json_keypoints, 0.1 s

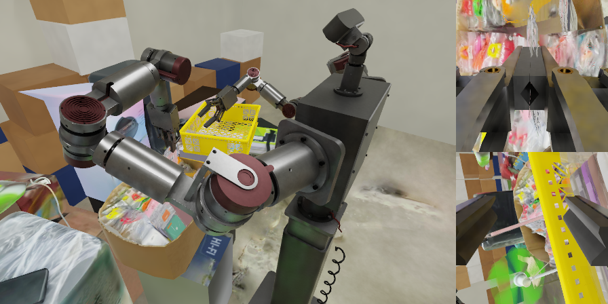R 525 -84 157, 18 89 -41, -10 -40 -91, 56. L 439 190 193, 21 -24 -95, -96 -25 -15, 0. Camera -179 703 704, 48 -67 -56, -81 -58 0
{"right": {"points": [503.2, -190.9, 206.4, 529.1, -68.7, 191.5, 521.3, -98.8, 122.6]}, "left": {"points": [414.0, 219.7, 306.6, 429.8, 187.9, 191.5, 449.1, 192.9, 194.5]}}

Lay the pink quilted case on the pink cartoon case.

{"right": {"points": [496.2, -152.4, 226.1, 529.9, -31.5, 214.8, 515.0, -58.1, 144.7]}, "left": {"points": [395.0, 212.5, 336.0, 428.4, 180.6, 224.8, 446.9, 184.7, 231.0]}}
